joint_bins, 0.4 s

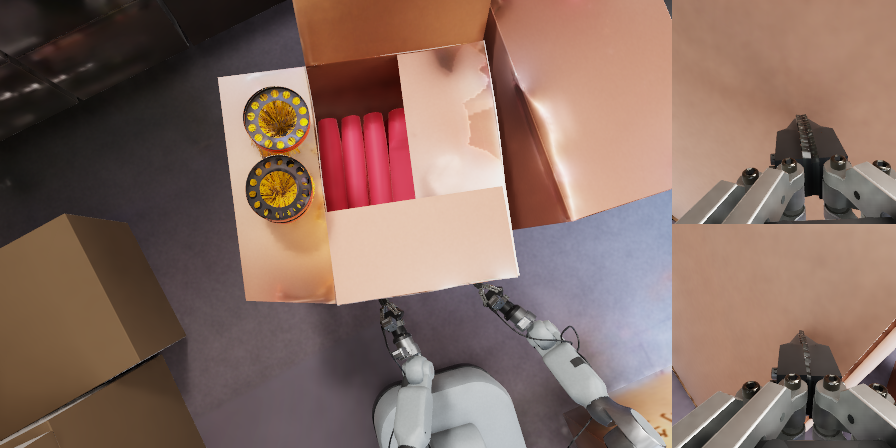R joints -51 64 -9 39 9 37 -9, 516 -194 406, 79 48 -38, 60 -74 32, 0. L joints 51 -84 15 -44 -58 -40 -20, 549 145 417, 92 16 -37, 32 -85 42, 0. Camera 723 268 1794, 8 -2 -100, -24 -97 0

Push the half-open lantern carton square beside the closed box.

128 126 130 135 130 121 130 0 126 131 131 116 134 139 115 0
